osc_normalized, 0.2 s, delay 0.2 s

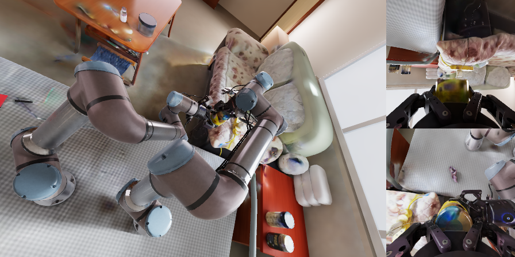R 565 -329 218, 0 0 -100, -18 98 0, 81. L 566 -335 172, 26 -94 -21, 96 26 0, 83. Camera -6 -12 801, 55 -25 -79, 26 -85 45

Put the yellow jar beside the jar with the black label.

[0.000, 0.000, 0.000, 0.000, 0.000, 0.000, 0.05, -0.013, 0.050, 0.007, 0.000, 0.000, 0.000, -1.00]
